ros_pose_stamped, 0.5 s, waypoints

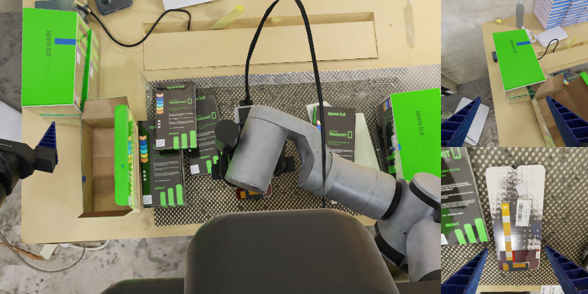R 253 -46 20, 5 1 -100, 5 -100 -1, 87. L 337 334 229, 77 -18 -61, -25 -97 -3, 103. Camera 133 20 1135, 15 -1 -99, -6 -100 0
right_pose: {position: {x: 0.2530, y: -0.0463, z: 0.0200}, orientation: {x: -0.999, y: -0.024, z: -0.025, w: 0.005}}
right_gripper: {position: 0.0871}
left_pose: {position: {x: 0.3366, y: 0.3341, z: 0.2294}, orientation: {x: 0.888, y: -0.119, z: 0.441, w: 0.044}}
left_gripper: {position: 0.1034}

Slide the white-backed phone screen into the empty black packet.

right_pose: {position: {x: 0.2550, y: -0.0488, z: 0.0137}, orientation: {x: -0.999, y: -0.027, z: -0.027, w: 0.000}}
right_gripper: {position: 0.0546}
